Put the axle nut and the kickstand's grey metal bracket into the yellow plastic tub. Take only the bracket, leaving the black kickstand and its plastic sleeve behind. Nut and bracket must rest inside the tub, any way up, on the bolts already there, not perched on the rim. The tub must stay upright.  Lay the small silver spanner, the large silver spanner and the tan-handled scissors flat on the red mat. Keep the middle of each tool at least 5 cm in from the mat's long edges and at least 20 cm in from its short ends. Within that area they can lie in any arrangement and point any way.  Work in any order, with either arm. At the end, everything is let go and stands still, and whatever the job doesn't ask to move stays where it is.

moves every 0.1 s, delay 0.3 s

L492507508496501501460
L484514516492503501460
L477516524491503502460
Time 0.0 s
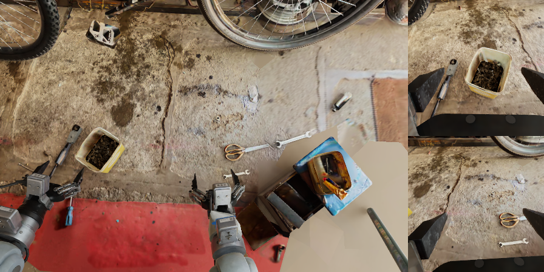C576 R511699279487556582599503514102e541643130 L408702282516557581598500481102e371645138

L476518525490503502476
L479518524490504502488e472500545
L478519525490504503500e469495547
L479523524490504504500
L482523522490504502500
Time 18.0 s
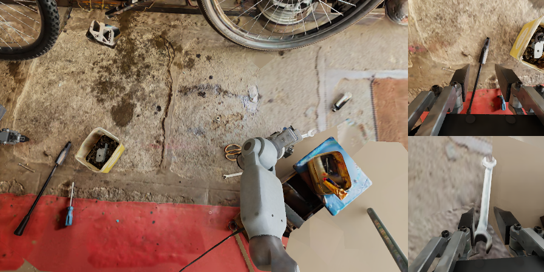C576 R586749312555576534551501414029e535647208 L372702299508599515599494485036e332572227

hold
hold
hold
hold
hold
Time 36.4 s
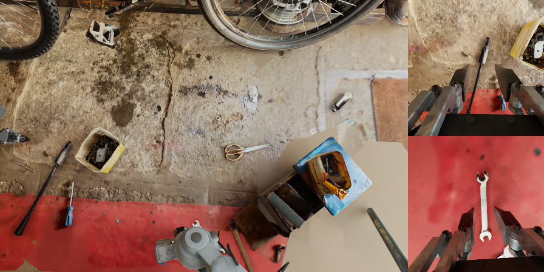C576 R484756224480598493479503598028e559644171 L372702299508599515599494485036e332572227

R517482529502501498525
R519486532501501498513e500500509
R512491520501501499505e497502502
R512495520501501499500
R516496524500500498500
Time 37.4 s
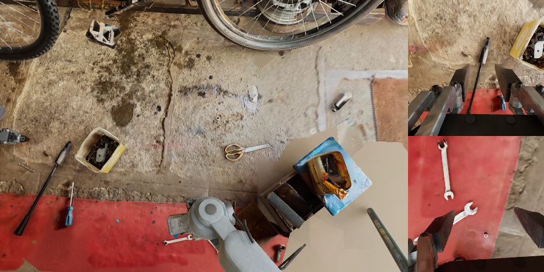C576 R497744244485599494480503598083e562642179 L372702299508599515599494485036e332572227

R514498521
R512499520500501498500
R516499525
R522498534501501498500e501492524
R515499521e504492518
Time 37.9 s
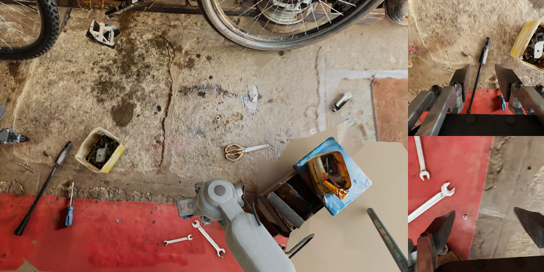C576 R504743255488599495480503598083e561641186 L372702299508599515599494485036e332572227

R515500520501500497500
R518501525
R521500533500501498500
R514500520
R514501520501501498500
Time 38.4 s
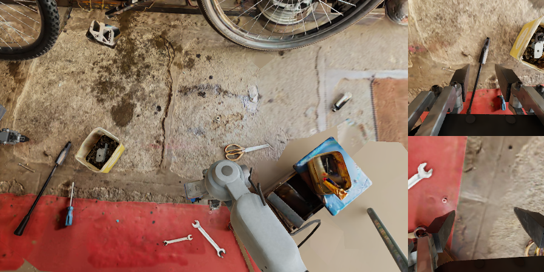C576 R511743267491599495480503598083e561639194 L372702299508599515599494485036e332572227

R517502525e498492521
R521501532501501498500e496490526
R516501521
R514503520500500498500
R516504525
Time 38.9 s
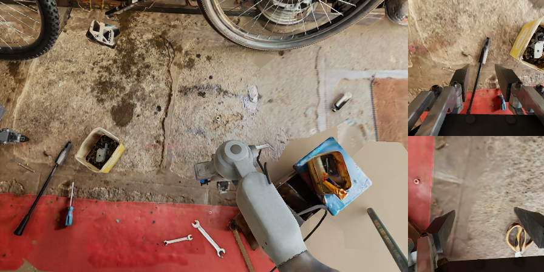C576 R519743280494600496481503598083e558637203 L372702299508599515599494485036e332572227

R520503529501501498500
R516502520
R511505515500501498500
R509506515
R508506513
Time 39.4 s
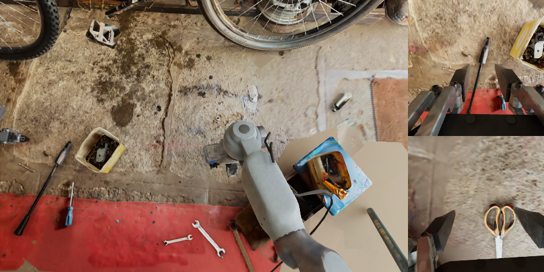C576 R527744291497600496481503598083e554635212 L372702299508599515599494485036e332572227

R510505510
R508504508500501499500
R505503508
R504503507
R505503506e498495507
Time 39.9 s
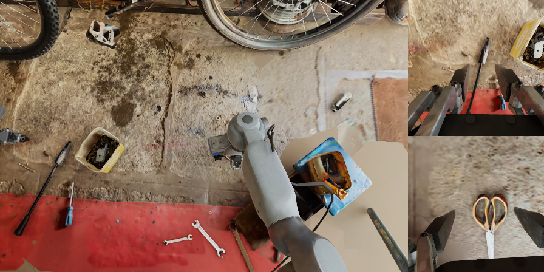C576 R531747297498600496482503598083e550634218 L372702299508599515599494485036e332572227

R505503506501500499500
R505502506
R502501503
hold
hold
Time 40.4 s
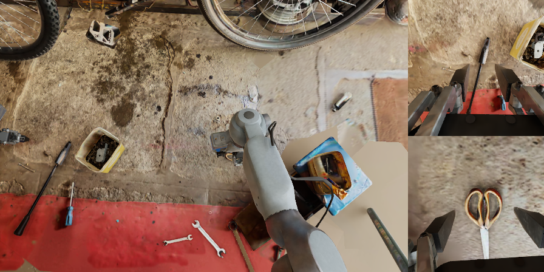C576 R533748301499600497482503598083e548632221 L372702299508599515599494485036e332572227

hold
R501510501
R501519500
R501518497
R502513497
R502508499
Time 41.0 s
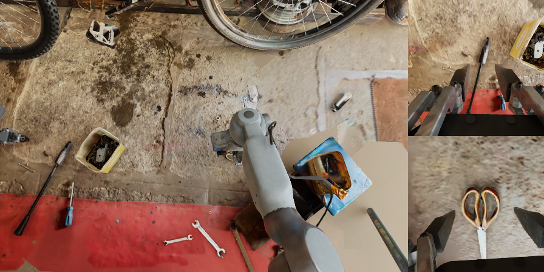C576 R534751302499600498481502598083e546632222 L372702299508599515599494485036e332572227

R501505500
R500502501500500500460
R500501500500500500460
R500500500500500500460
R500500500500500500460
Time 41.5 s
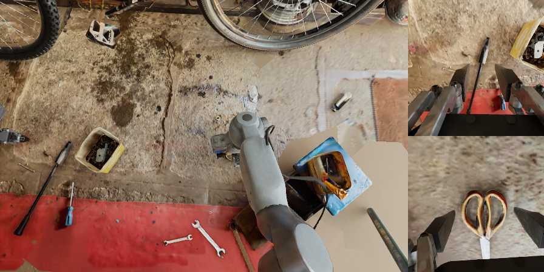C576 R534756301499600497482503598078e542633224 L372702299508599515599494485036e332572227

R500500500500500500460
R500500500500500500460
R500494500
R500488500
R500479501
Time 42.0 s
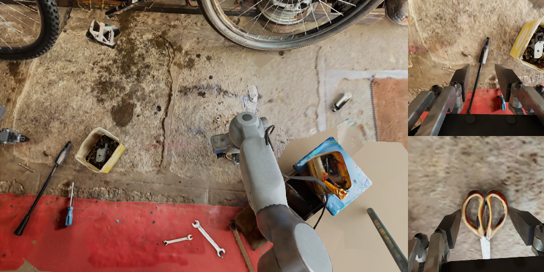C576 R534756301499600497482503598065e543633224 L372702299508599515599494485036e332572227

R498473500
R497482502
R497494502
hold
hold
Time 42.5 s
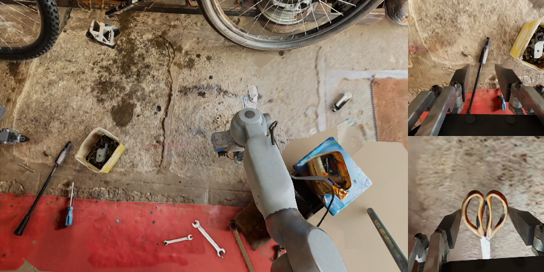C576 R534748301500600497482503598065e548632221 L372702299508599515599494485036e332572227

hold
R489496489500498500490
R479492479500496500490
R482495483500496500490
R481498483500496500490
R479498478500496500490
R474499472500495500490
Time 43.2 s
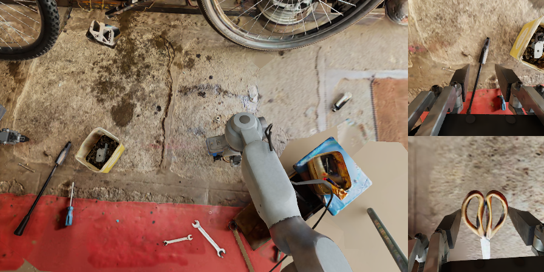C576 R530746297500600497479503598065e552633217 L372702299508599515599494485036e332572227

R481499481500496500490
R481499481500496500490
R480499478500495500490
R473500472499494501490e507499493
R482500481500496500490e506497497
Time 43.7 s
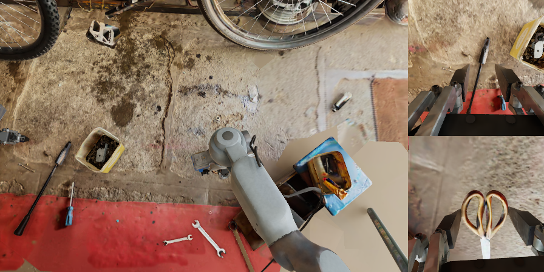C576 R520745287500600497473503596065e555635211 L372702299508599515599494485036e332572227

R483499483500496500490
R479499479500496500490
R473501472500495500490
R482501480500496500490
R482501480500496500490
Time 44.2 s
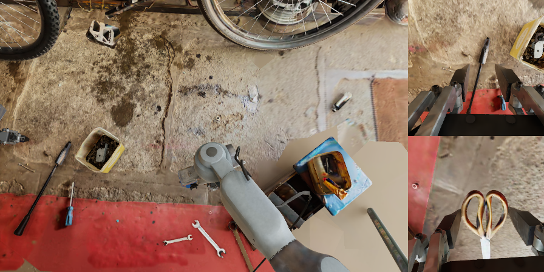C576 R509744277500600497466503594065e557635208 L372702299508599515599494485036e332572227

R480500478500496499490
R473501471499494500490e500501499
R480501481500496501490e501499502
R481500482500496501490
R479500479500496500490
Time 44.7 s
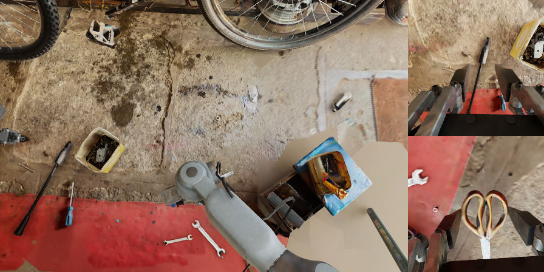C576 R499745265501600497459503591065e557637205 L372702299508599515599494485036e332572227

R473501473500495500490
R479502479500496500490
R481502480499496500490
R478502477500495500490
R472502472500494501490
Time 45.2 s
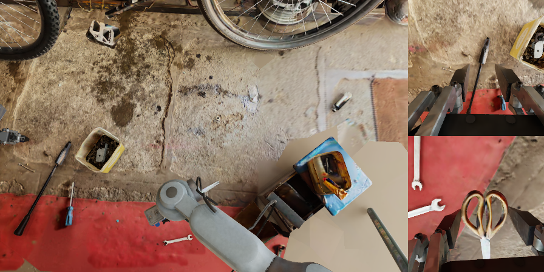C576 R488745255501600497452503588065e556638205 L372702299508599515599494485036e332572227

R480501479499496501490
R481502481499497500490
R478503478500496500490
R471503470500494501490
R481502479500496500490
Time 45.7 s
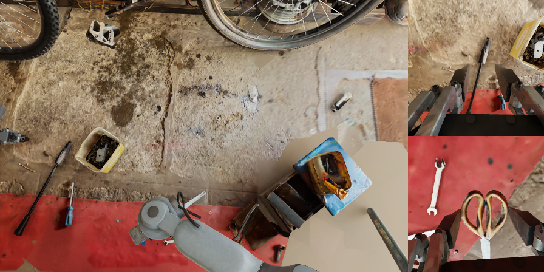C576 R478746245501600497446503584065e552641204 L372702299508599515599494485036e332572227

R481503480499496500490
R479504478500496500490e486512491
R474505472499495500490e483514488
R481504478499497500490
R485505484500498500490
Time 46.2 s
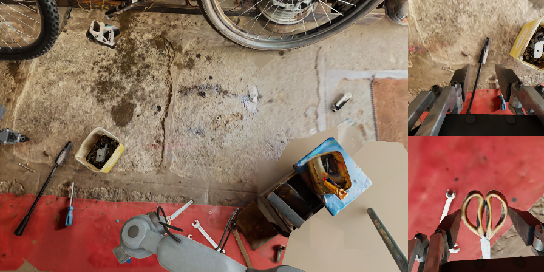C576 R468747235501600498440503580065e547644203 L372702299508599515599494485036e332572227

R488507485500497500490
R486507484499497500490
R489506488
R492505491500498500490e492507488
R496504494e495507487
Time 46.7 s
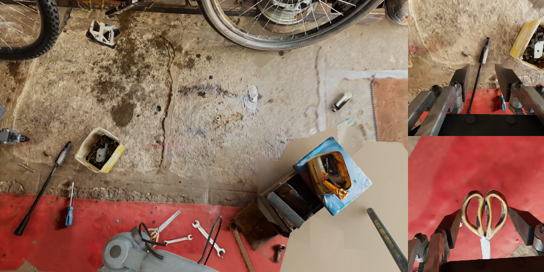C576 R459750225501600497435503576065e541649199 L372702299508599515599494485036e332572227

R498505495
R499506499
R499508499
R498508499
R499508499
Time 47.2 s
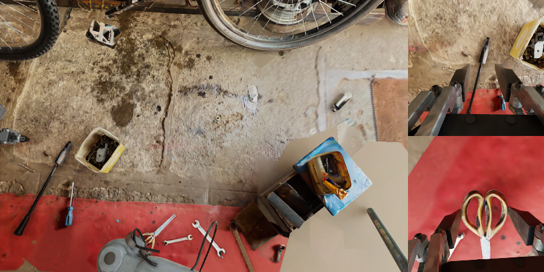C576 R456752222502600497433504574065e538651196 L372702299508599515599494485036e332572227

R499506499e496504491
R500503499500500500514e497504491
R499501498500500500514
R499500500500500500512
R499500499
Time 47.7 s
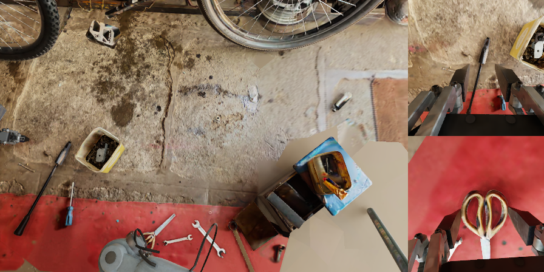C576 R456755222502600497433503574065e536653194 L372702299508599515599494485036e332572227

hold
hold
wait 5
R503488504499503501460
R505477508499507502460
R511477521499512504469
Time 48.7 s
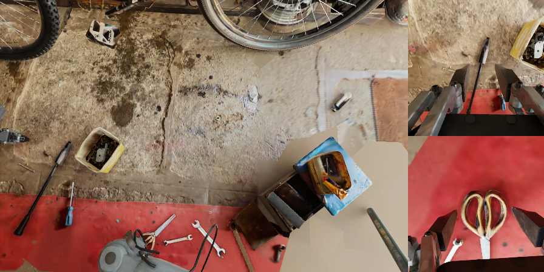C576 R455755221501600497433503574078e537653193 L372702299508599515599494485036e332572227

R515483528497515505488
R515491525499512503500
R514493526500512504500e508499491
R516494526498514506500e509499488
R515496522498511504500
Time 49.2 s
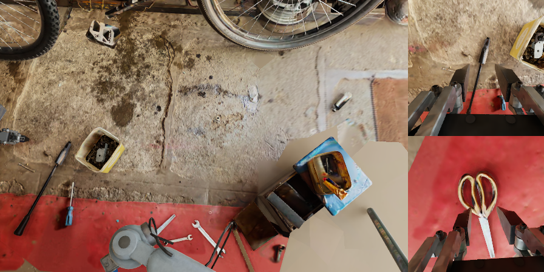C576 R460748227496600493446504584037e542651192 L372702299508599515599494485036e332572227

R516497523499512504500
R517497526498515506500
R518499523499511503500
R517499523499511504500
R516498526499514507500
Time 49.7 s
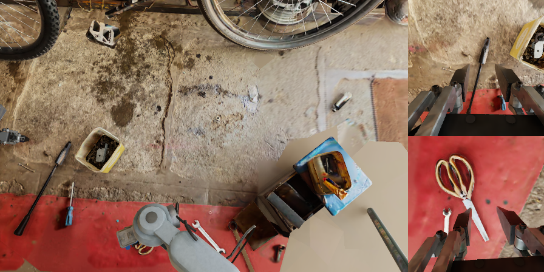C576 R465745238484598491466503594037e546650189 L372702299508599515599494485036e332572227

R518500523500511504500
R517500521500511504500
R517499526500514507500
R518500522500510504500
R519501521500511504500
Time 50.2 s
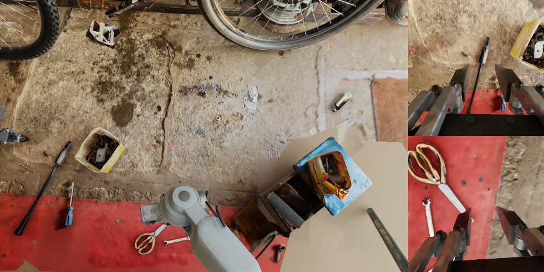C576 R472744249473596493485503599037e548649186 L372702299508599515599494485036e332572227

R517499526500515506500e495504490
R517501522501511503500e494504492
R514501521501511504500
R516500527501514506500
R517501522501512503500
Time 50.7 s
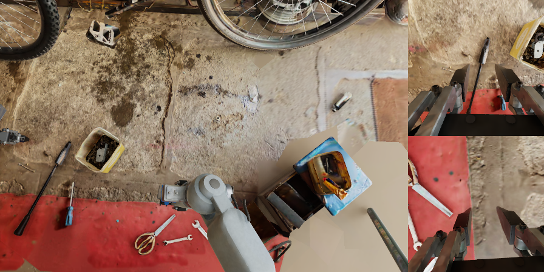C576 R480744261463593500507503600037e548650183 L372702299508599515599494485036e332572227

R516501522501512503500
R516500527501514504500
R517501523501512502500
R516501523501512502500
R517500528502515503500
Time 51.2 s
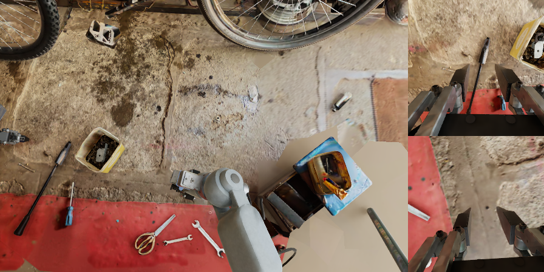C576 R486744273457590510528503596037e546651181 L372702299508599515599494485036e332572227

R517501523501512502500
R517501523501512501500
R519501529501515501500e484506504
R515500524501512501500e485505504
R516501525501513501500
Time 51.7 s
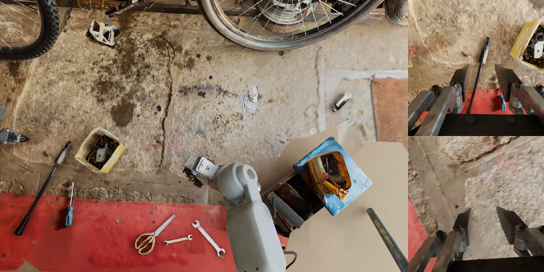C576 R494744285456587521548503587037e543653182 L372702299508599515599494485036e332572227

R520502529501516501500
R516500525501512501500
R516501524501512500500
R519501529501515500500
R514501524500512501500
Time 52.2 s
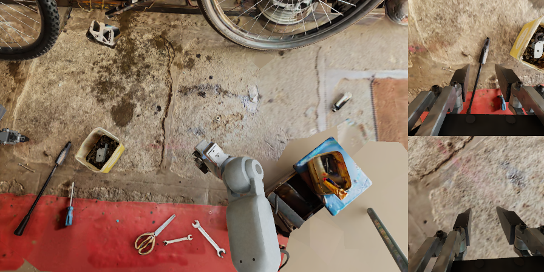C576 R502745298461586533568503573037e536655185 L372702299508599515599494485036e332572227

R516501525501513501500
R519502529501516500500
R515502523501512500500
R514502524501511501500
R516503525502513501500e495496517
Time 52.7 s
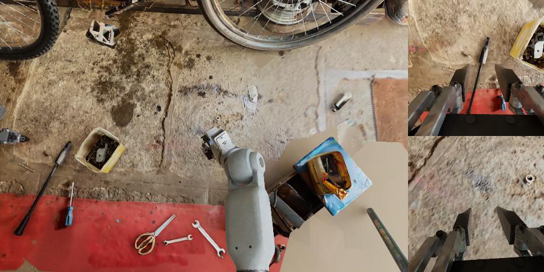C576 R510746311470585542583502555037e529655191 L372702299508599515599494485036e332572227

R514502523502512501500e496496516
R509503512500506499500
R506503511500505500500
R506503513501506500500
R507502512502506500500
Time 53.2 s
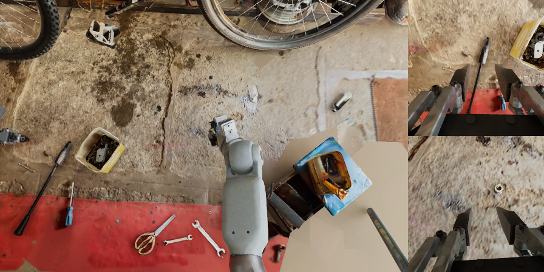C576 R516748322478584550593502537037e525654198 L372702299508599515599494485036e332572227

R505502509501505501500e502497506
R505502508501504500500e505497506
R507502507501503499500
R505502507501503500500
R504501507501504500500
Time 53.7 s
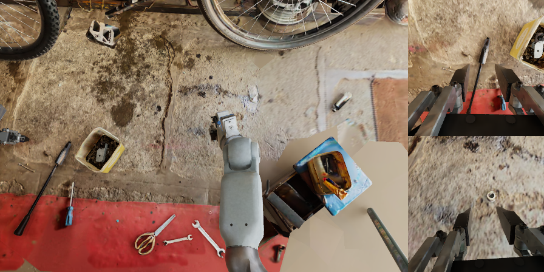C576 R518749327482583553596503528037e522653202 L372702299508599515599494485036e332572227

R503500507501503500500
R502500504e505497504
R503499502e507498502
R504500501
R502499501
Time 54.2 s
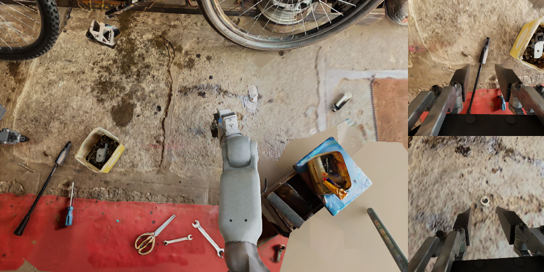C576 R519750330484582556597503523037e522653204 L372702299508599515599494485036e332572227

R502499501
R502498502
R502499501
R502499501
hold
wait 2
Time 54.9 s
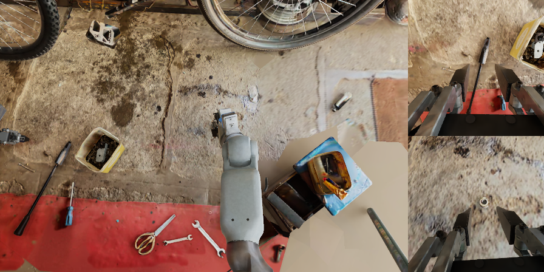C576 R520750330485582556597503523037e523652205 L372702299508599515599494485036e332572227

R499507506
R498515512
R496515509
R497512504
R498508502
R497506502
R497503501499500500463e504496505
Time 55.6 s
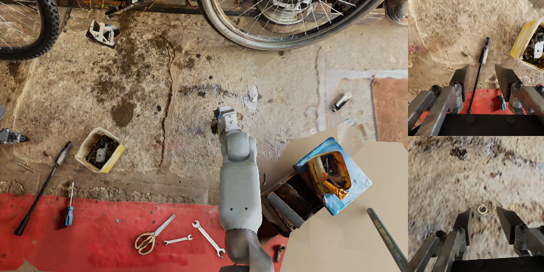C576 R520754334485581556597502523037e522649212 L372702299508599515599494485036e332572227

R498502500499500500463e505498502
R501501499500499499475
R500501499500500500485
R500501499500500500485
R500501499500500500485
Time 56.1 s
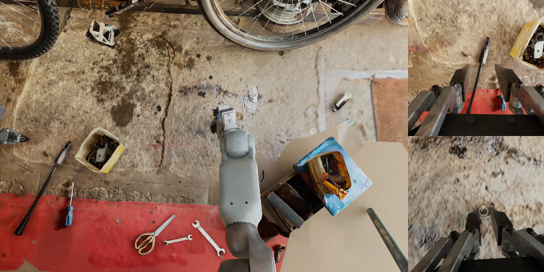C576 R519756335485582555597503523016e523647214 L372702299508599515599494485036e332572227

R500495499
R500489499
R500478501
R499471503
R498479504
R498491503e507500497
Re506499499
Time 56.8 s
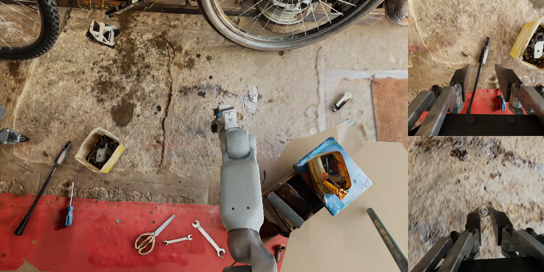C576 R520751334485583555597502522016e524649211 L372702299508599515599494485036e332572227

R501501499
hold
hold
hold
hold
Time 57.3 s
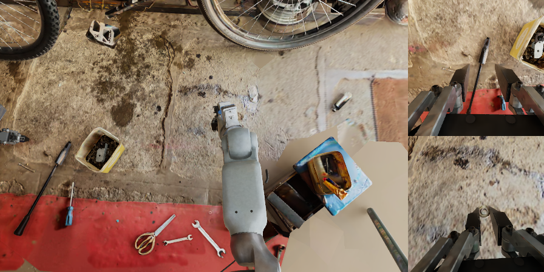C576 R520747335485582555597502523016e527650209 L372702299508599515599494485036e332572227

R486492496501495500490
R474485493502490500490
R469484491502488500490
R469486490502488500490
R468487489502489501490e514501489
R480492492502493500490e513499494
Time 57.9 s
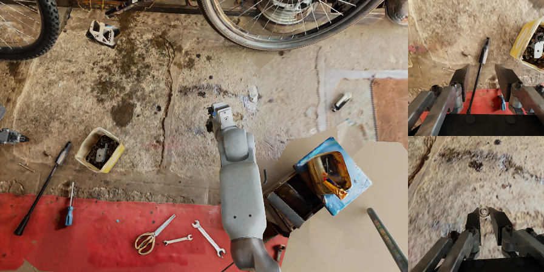C576 R512743333480581555595503531016e528651206 L372702299508599515599494485036e332572227

R481493492502492499490
R472491491502490500490
R466489490502489501490
R479493493501493501490
R480494493501494500490
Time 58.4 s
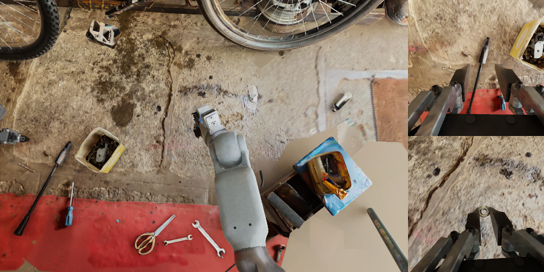C576 R499738329470579553589502547016e532651202 L372702299508599515599494485036e332572227

R474492490501492500490
R465490488502490501490e509497500
R479494493501494501490e510496502
R481494493501494500490
R473491492502492500490
